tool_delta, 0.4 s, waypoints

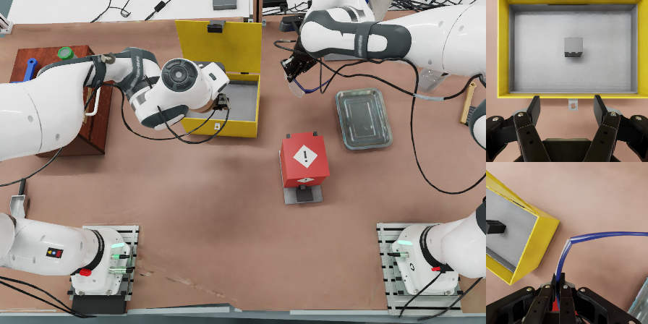R 123 832 575, -25 96 -10, 90 27 35, 8. L -143 818 464, 2 94 34, 100 1 -9, 66. Camera 1038, -4 95 32, 100 5 0

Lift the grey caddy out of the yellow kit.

R500500500499500500493 L505509503498500500501
